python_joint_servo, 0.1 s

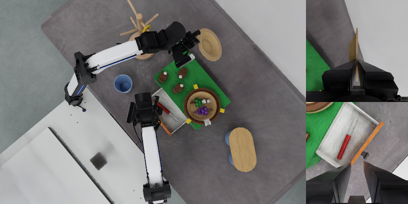R joints 58 106 102 -84 14 -65, 228 -32 172, 20 -10 -98, -83 -55 -11, 25. L joints -22 116 122 -41 2 94, 535 83 280, 72 -36 -59, 53 -27 81, 4. Camera 176 -70 1286, 7 9 -99, 75 -66 0
right.servo_j([1.005, 1.846, 1.778, -1.460, 0.241, -1.142])
right.gripper.move(0.025)
left.servo_j([-0.386, 2.027, 2.134, -0.712, 0.044, 1.636])
left.gripper.move(0.004)

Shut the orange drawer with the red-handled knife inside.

right.servo_j([1.060, 1.760, 1.643, -1.394, 0.355, -1.254])
left.gripper.move(0.000)
